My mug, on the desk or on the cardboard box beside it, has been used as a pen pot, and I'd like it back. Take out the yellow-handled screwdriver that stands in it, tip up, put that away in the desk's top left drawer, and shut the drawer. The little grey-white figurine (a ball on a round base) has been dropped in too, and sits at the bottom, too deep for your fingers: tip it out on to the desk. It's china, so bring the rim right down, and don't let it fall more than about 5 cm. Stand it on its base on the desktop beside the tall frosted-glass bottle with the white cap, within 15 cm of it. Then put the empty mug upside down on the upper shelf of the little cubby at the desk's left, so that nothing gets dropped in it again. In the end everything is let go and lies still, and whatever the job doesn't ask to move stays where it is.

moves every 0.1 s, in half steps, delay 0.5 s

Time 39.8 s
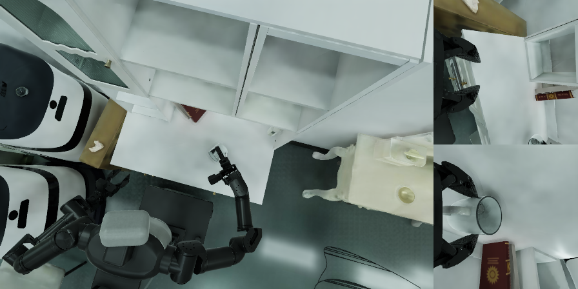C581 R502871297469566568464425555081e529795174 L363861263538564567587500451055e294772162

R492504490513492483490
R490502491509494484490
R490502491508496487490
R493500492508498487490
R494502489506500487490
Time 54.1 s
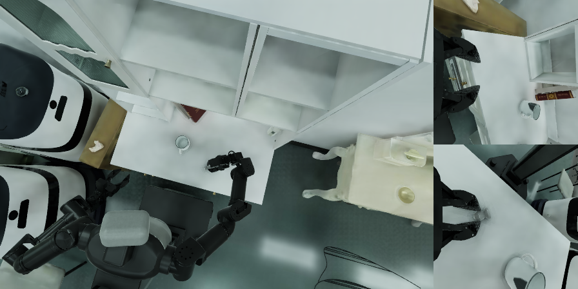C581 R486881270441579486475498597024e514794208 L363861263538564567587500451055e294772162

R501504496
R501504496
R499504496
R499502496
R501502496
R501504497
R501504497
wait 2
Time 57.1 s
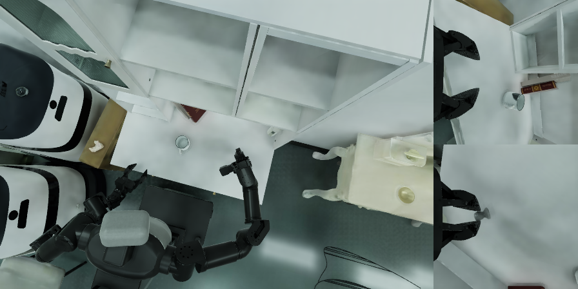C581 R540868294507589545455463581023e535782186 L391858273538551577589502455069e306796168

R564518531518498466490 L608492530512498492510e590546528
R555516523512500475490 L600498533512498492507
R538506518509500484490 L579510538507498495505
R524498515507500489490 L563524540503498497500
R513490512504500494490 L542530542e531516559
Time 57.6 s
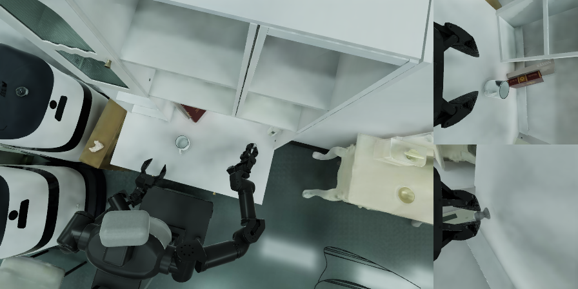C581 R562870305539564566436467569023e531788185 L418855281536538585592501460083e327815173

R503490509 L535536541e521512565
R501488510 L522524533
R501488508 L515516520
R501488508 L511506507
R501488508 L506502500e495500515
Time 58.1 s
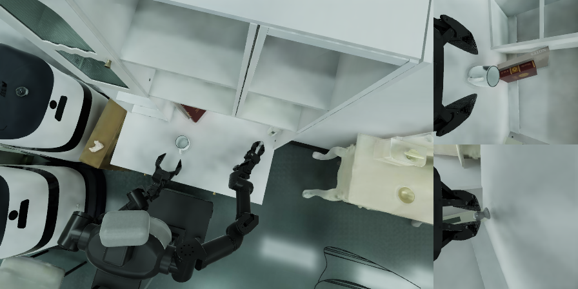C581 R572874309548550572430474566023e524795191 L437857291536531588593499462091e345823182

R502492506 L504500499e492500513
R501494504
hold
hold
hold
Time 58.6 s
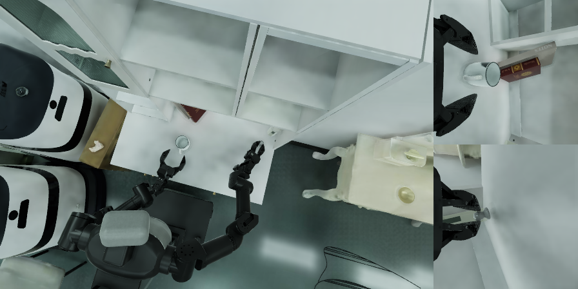C581 R572873310548550572429474566023e524795191 L441862296536530588593500463092e349824190

hold
R500506500 L505506507
R500510500 L505510515
R500514500 L511518532
R500516500 L515526543e515502554
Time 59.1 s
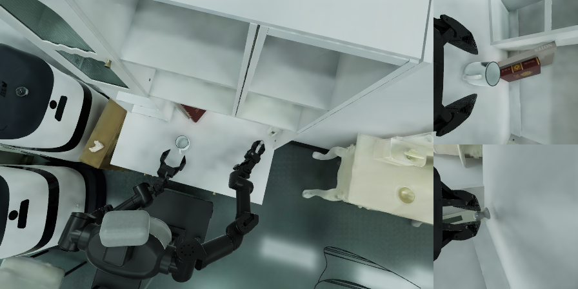C581 R573873310548549572430473566023e524795191 L442862296536530588593500462092e348825192

R500514500 L515528550e517500562
R498510501 L517528549
R498506501 L518528545
R500504500 L518528545
L511520537e518494545
L507514525e504494543
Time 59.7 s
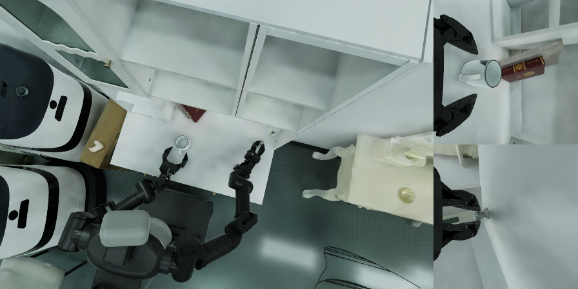C581 R573875310548550572430473566023e523796192 L444866303536531588593499463092e351825198

R498504501500500500522 L507506513501502502475
R498504501500500500522 L504504505501502502475
R498502501500500500518 L499500504500500500479
R500500500500500500508 L499502503500500500486e495498510
L499502503500500500486e495498510
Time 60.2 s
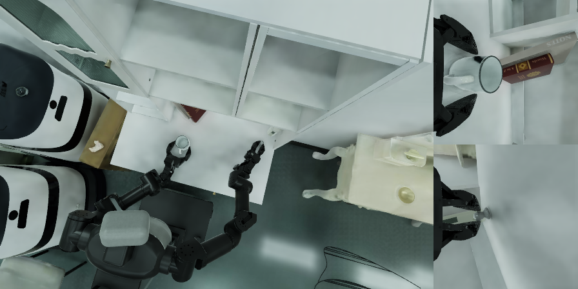C581 R573876310549549572430473566023e522796193 L448873313536530588593499463092e357824208

L498502501501500502486
hold
hold
hold
R496494495 L498490501
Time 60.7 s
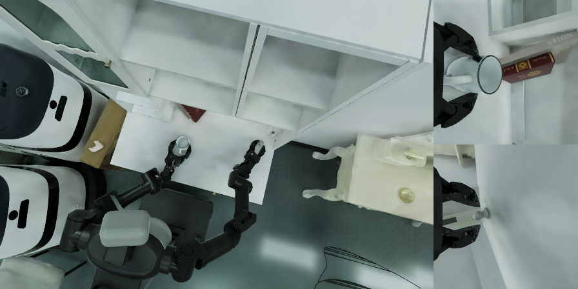C581 R573876310549550572430473566044e522797193 L449873314536530588593499462081e357824212

R492490488 L498480501
R485482476 L498454501503502501490
R477476466 L498428505508504504490e462492520
R474472461 L470422511526510525490e437486533
R468472458 L444432515542518547490
R460470452 L427446515546522558490
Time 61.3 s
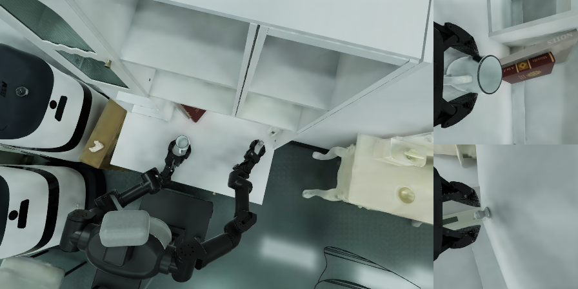C581 R572875310549549572430473566044e523796192 L448873314536531588593500462081e356823213

R454466448 L427448515546522560490
R446464443 L427446517547520562490
R443462439 L429448514546518565490e430460524
R442462438 L431446516544514565490e438460522
R442464438 L431448516542512566490
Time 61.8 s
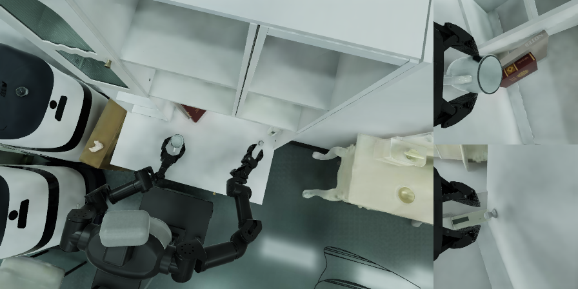C581 R567868301549549572430473566044e530791181 L439861315536524590585531458081e343820218

R449470446 L436444516543512568490
R456476452 L436440518543510568490
R469484466 L443440518540506566490
R479492478 L443440520541504568490e471458525
R492498488 L449434524541502568490e478460527
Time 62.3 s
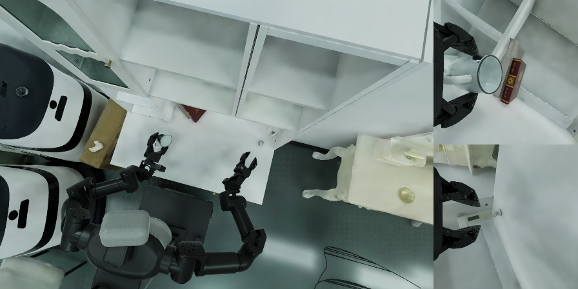C581 R555856287549549572430473566044e537783168 L418850319539511591542586472081e324810226

R498502494 L446436527541498568490
R499504496 L452428532545494567490
R499502496 L455428535545494567490
R499502496 L464422538545490569490
R499504496 L462416543545486569490
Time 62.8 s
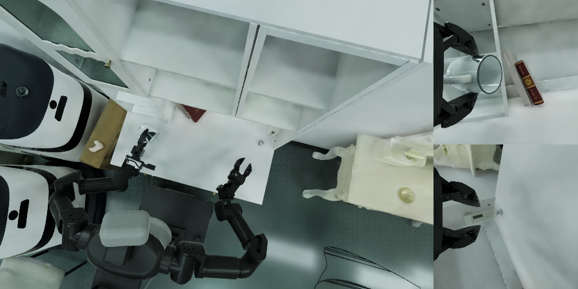C581 R547851279548549572430473566044e539777163 L402836325540502592479598507081e314797234

L471412544546484565490e487468511
L470412548547480562490e486474503
L473420545542480549490
L480428539537484538490
L490450527523490524490
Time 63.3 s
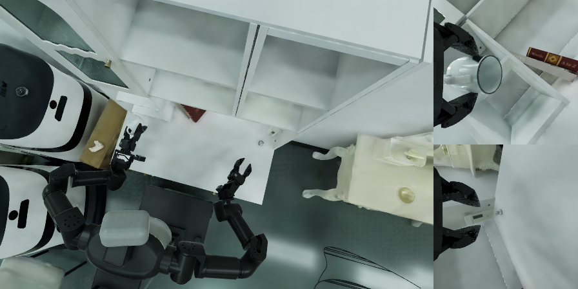C581 R546851279548549572430473566044e539777163 L390818333535490593426558534081e311787242

L491464518513494514490
L498480507509498507490
L498488505
L501492504
L503492501
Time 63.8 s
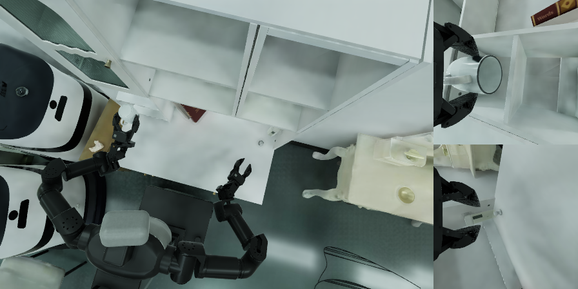C581 R546851278549550572430473566044e539777163 L385802342531473591406506534081e309780245

L503492501
L503492501
L503494501
L502496499
hold
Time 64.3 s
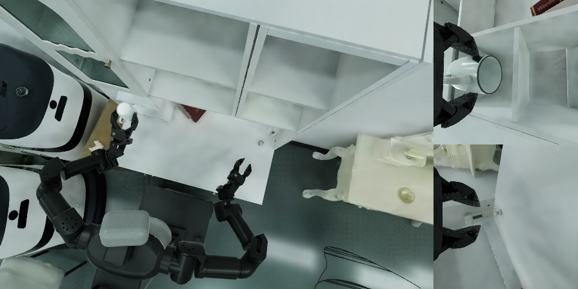C581 R546851278548550572430473566044e539777163 L384799344531470590405500532081e309779245

hold
hold
hold
L503500509
L505500520
L513502544
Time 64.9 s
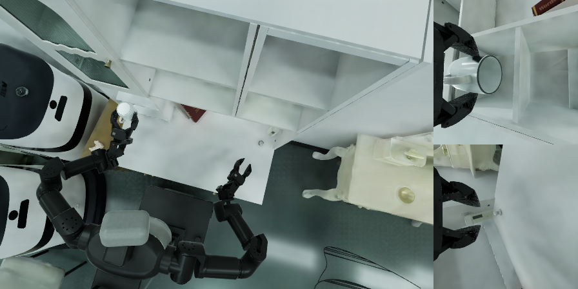C581 R546851278548550572430473566044e539777163 L385798344531470590405500532081e310779246

L521502565
L528500581
L530500591
L530502591
L528502586
L516512552e552530509
L505518521e529526498
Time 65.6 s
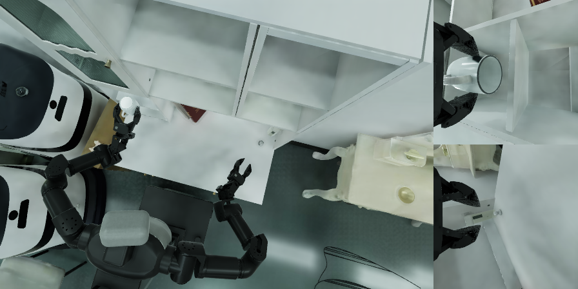C581 R546851278549550572430473566044e539777163 L388799354531470590405500532081e316781249

L496526506
L496520501
L498512501499498498514
L498508501497498499512
L500504500500500500510
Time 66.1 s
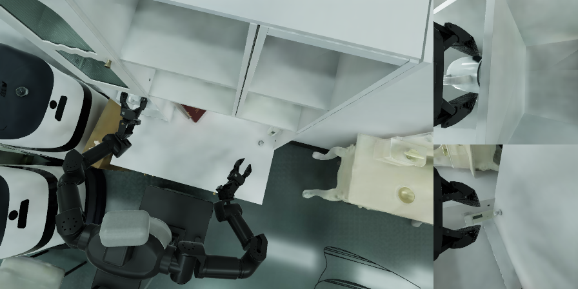C581 R546851278549550572430473566044e539777163 L394800372531469590405500533081e331787255

L497508499498500501505
L497510499
L498510501
L500508500
L500506500
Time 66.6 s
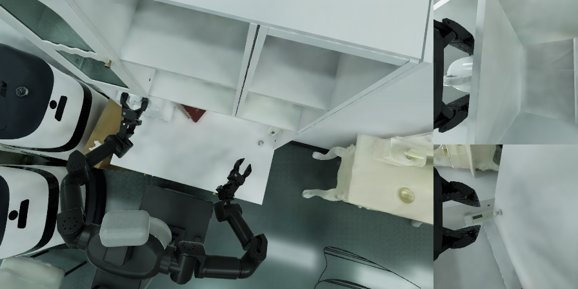C581 R546851278549550572430473566044e539777163 L394802372530469590405500532089e333790255

L502504499
hold
hold
hold
L497500492
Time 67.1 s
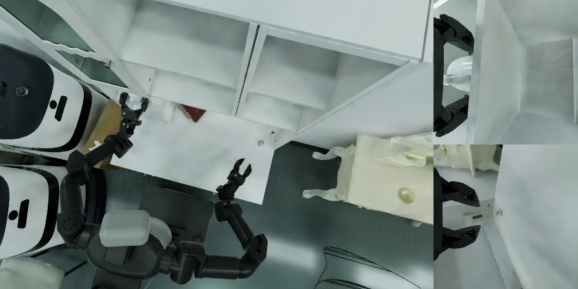C581 R546851278549550572430473566044e539777163 L394803372530470591405501532092e333790255

L495500485
L488500466
L484498453
L479498440
L477498434
L478498429
L478498429
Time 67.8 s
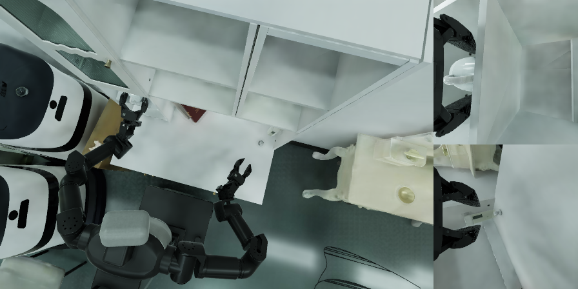C581 R546851278549550572430473566044e539777163 L393803370530470591405501531092e330789254

L478498438
L481500445
L486500460e472498476
L491500475e481502481
L492496490
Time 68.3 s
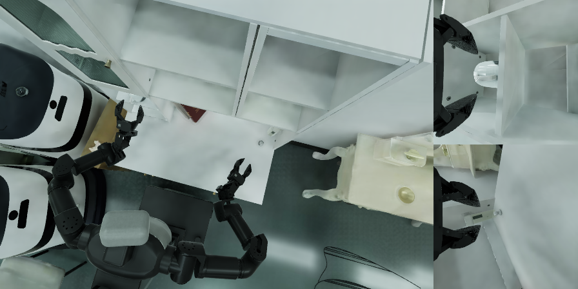C581 R546851278549550572430473566044e539777163 L388803354530470591405500531092e318785249

L495494498
L498496501
L500496500
L500496500
hold
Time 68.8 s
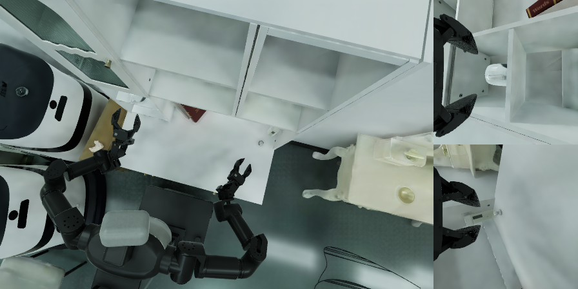C581 R546851278549550572430473566044e539777163 L385803344530471591405501532092e311784244

hold
hold
hold
hold
hold
hold
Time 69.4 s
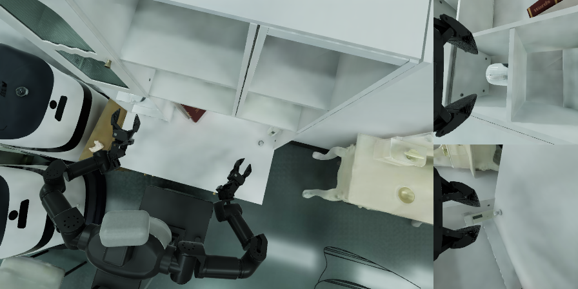C581 R546851278549550572430473566044e539777163 L385803344530470591405501532092e310783244

hold
hold
hold
hold
hold
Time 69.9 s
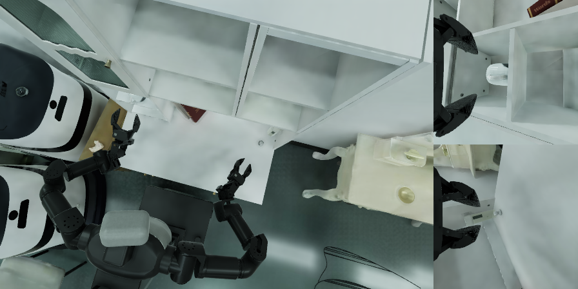C581 R546851278549550572430473566044e539777163 L385803344530470591405501532092e310783244

hold
hold
hold
hold
hold
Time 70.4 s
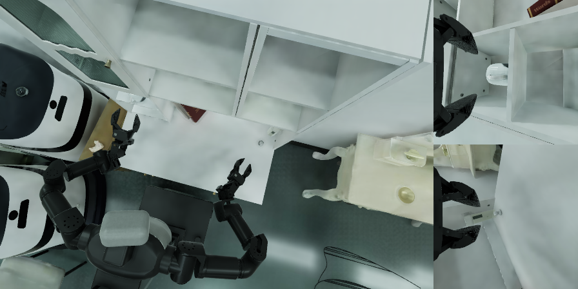C581 R546851278549550572430473566044e539777163 L385803344530470591405501532092e310783244

done
